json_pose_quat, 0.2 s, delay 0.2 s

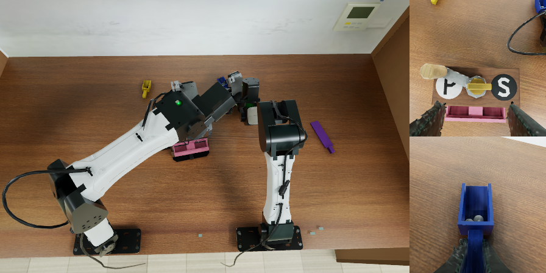R 572 -155 15, 78 37 -50, 43 -90 0, 11. L 304 -5 255, 56 11 -82, 20 -98 1, 53. Camera -46 -36 878, 43 -2 -90, -2 -100 2
{"right": {"position": [0.572, -0.155, 0.015], "rotation": [0.109, -0.844, -0.191, -0.490], "gripper": 0.011}, "left": {"position": [0.304, -0.005, 0.255], "rotation": [0.026, -0.950, -0.098, -0.296], "gripper": 0.053}}

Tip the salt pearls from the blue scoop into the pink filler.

{"right": {"position": [0.559, -0.165, 0.062], "rotation": [0.109, -0.846, -0.191, -0.486], "gripper": 0.000}, "left": {"position": [0.351, -0.004, 0.276], "rotation": [-0.001, -0.950, -0.089, -0.298], "gripper": 0.045}}
